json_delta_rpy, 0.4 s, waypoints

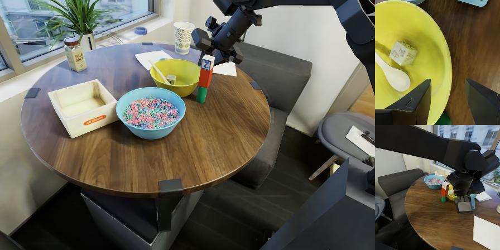R 553 -91 86, 46 16 -87, -49 -77 -40, 30. Camera 269 497 405, 35 -65 -67, -83 -55 10

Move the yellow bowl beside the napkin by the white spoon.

{"arm": {"position": {"x": 13.3, "y": 6.9, "z": -27.4}, "rotation": {"roll": 0.8, "pitch": 1.4, "yaw": -2.0}, "grip": 0.37}}
